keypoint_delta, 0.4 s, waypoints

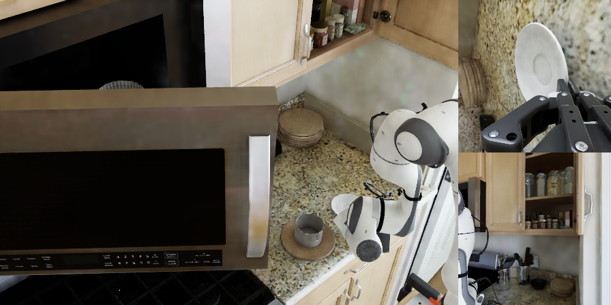R 407 1331 1222, 9 53 84, -5 85 -53, 6. Camera 1353, 0 65 76, 100 0 0

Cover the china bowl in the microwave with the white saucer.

R500469499501504498501494505
